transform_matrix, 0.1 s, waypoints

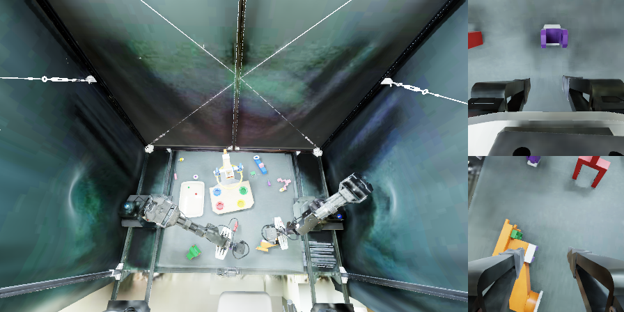R -136 -184 108, -9 57 -82, 99 16 0, 42. L -171 55 33, 0 0 -100, -97 26 0, 36. Camera -218 19 1240, 44 -2 -90, 1 -100 2
right matrix: -0.131 0.987 -0.088 -0.136 0.805 0.158 0.571 -0.184 0.578 0.004 -0.816 0.108; gripper: 0.042
left matrix: -0.257 -0.966 -0.003 -0.171 -0.966 0.257 -0.004 0.055 0.005 0.002 -1.000 0.033; gripper: 0.036

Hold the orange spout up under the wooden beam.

right matrix: -0.132 0.988 -0.075 -0.135 0.817 0.151 0.556 -0.202 0.561 0.012 -0.828 0.094; gripper: 0.043
left matrix: -0.260 -0.966 0.001 -0.170 -0.966 0.260 0.002 0.056 -0.003 0.000 -1.000 0.031; gripper: 0.037
